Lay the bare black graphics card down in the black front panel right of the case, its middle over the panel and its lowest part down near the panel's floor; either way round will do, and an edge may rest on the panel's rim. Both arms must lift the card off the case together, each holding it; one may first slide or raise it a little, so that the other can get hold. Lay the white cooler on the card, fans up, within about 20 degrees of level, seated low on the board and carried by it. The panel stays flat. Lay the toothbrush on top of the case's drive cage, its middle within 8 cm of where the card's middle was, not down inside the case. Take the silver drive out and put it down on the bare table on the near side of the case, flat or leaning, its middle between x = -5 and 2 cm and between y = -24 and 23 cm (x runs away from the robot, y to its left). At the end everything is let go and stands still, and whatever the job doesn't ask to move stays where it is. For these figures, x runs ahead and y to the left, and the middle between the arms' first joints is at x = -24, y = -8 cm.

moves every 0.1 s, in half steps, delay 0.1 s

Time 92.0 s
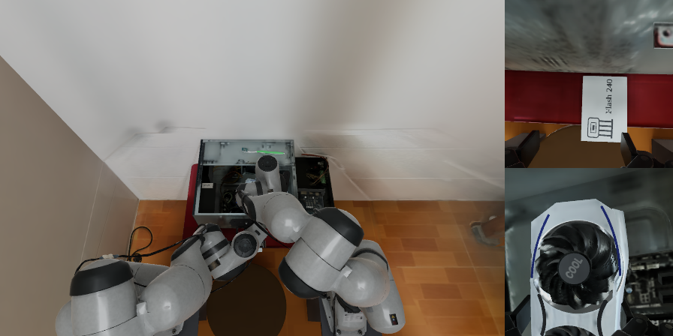C562 R515799377503599511479512403090e537661281 L493793316501597524600500499089e432646248

R499496496
R499496496
R499496498
R499496498499502503460
R499496498499502503460
R499496496501500502460
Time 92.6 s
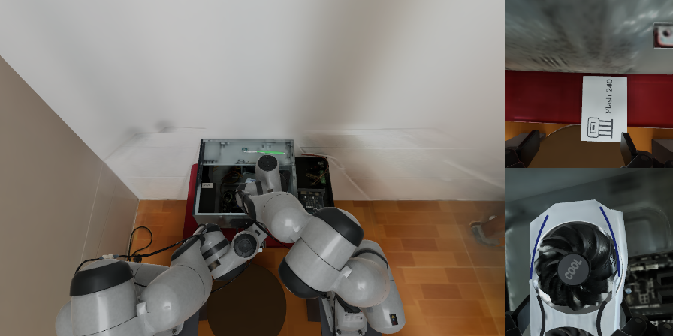C562 R515799377503599511478511403086e537661281 L493793316501597524600500499089e432646248

R497496497501500502460
R497496497501500502460
R497496497501500502460
R497496497
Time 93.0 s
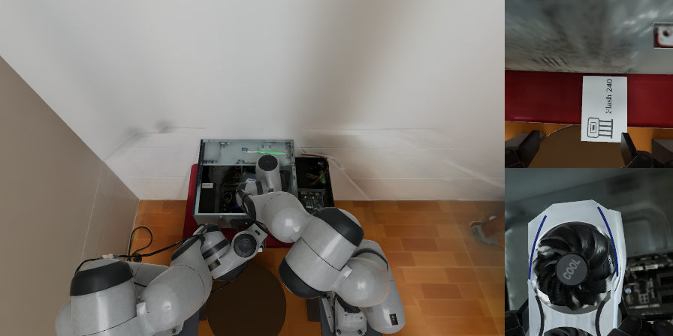C562 R515799377503599510478511403083e537661281 L493793316501597524600500499089e432646248

R499496498
R499498498
hold
hold
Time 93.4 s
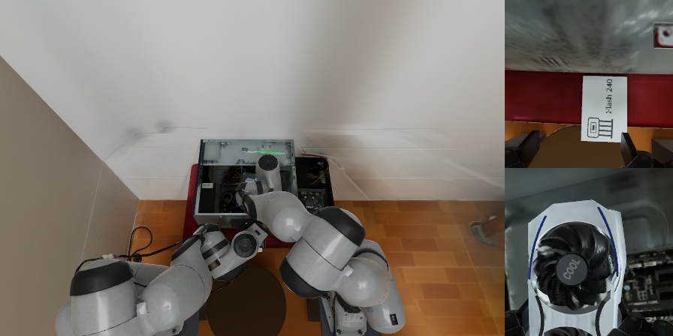C562 R515799377502599510478511403083e538661281 L493793316501597524600500499089e432646248

hold
R503488501
R501476502
R497444499
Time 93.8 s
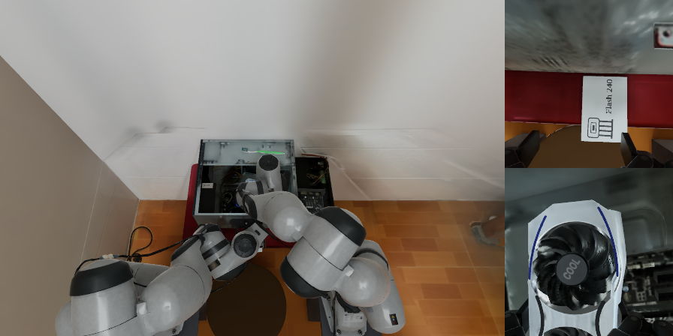C562 R515798377502599510478510403083e539660280 L493793316501597524600500499089e432646248

R496416493
R493388485499496496490
R492372477497494497490e573446448
R494356475496488499490e586444443
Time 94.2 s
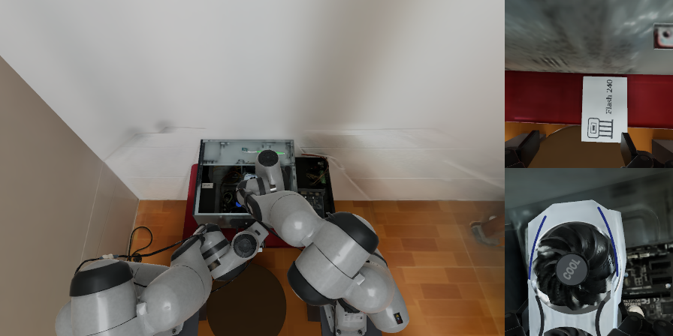C562 R514787377502599513479513403083e544656276 L493793316501597524600500499089e432647248

R495344474497484499490
R506354475497482499490
R513368475499482496490
R526402478501470496490
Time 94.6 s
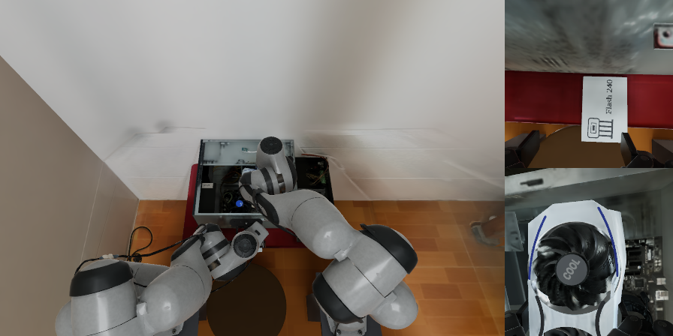C562 R513765374499599510486510402083e555649267 L493793316501597524600500499089e432647248

R540426482504456492490
R568450481508438491490
R589462476509426490490
R604468471512418492490
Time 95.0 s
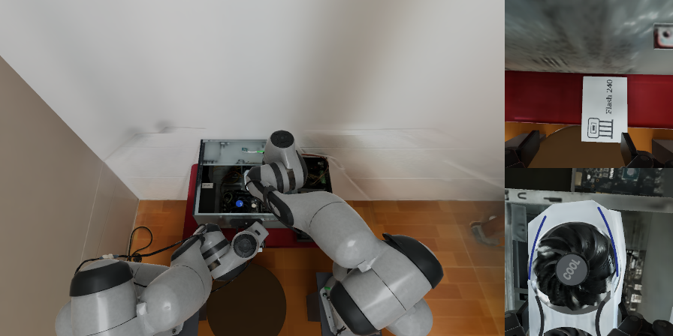C562 R518757369495600507509508401083e563646261 L493793316501597524600500499089e432647248

R611466467513416494490
R610462463515414495490
R609456461516414497490
R606454458516414497490
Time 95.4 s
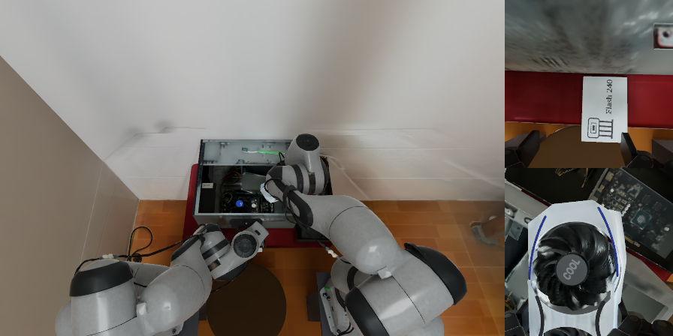C562 R534759365492600504551508414083e570645256 L493793316501597524600500499089e432647248

R605452456516414497490
R604452457515414499490
R604452457515414499490
R602454459514414497490
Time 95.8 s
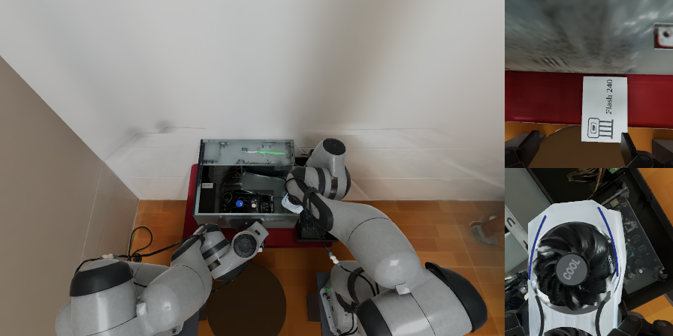C562 R550759358488599502583511445083e575645248 L493793316501597524600500499089e432647248

R601458462513416496490
R583466470513426496490
R566472476513434496490
R549498481513456494490
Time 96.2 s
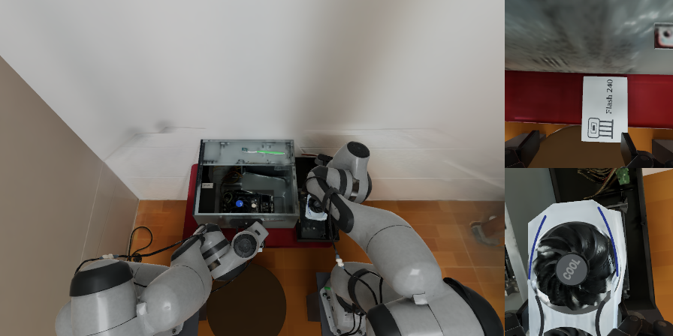C562 R564759353485599498597515483083e579646244 L493793316501597524600500499089e432647248

R540522487512472492490
R524566496512486492490
R513602506512492492490
R500624513511496494490
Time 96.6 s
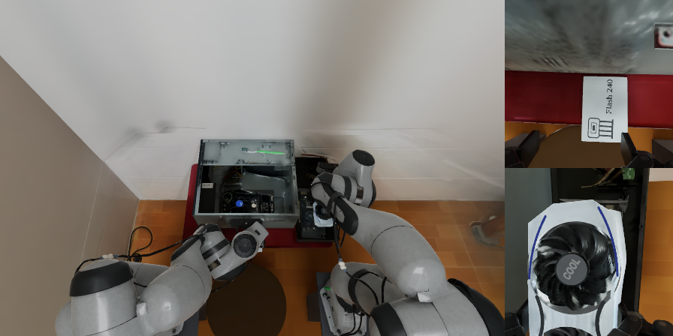C562 R569768349486599498599514497083e581645246 L493793316501597524600500499089e432647248

R487632517508496497490
R482614523
R480594530
R480560534
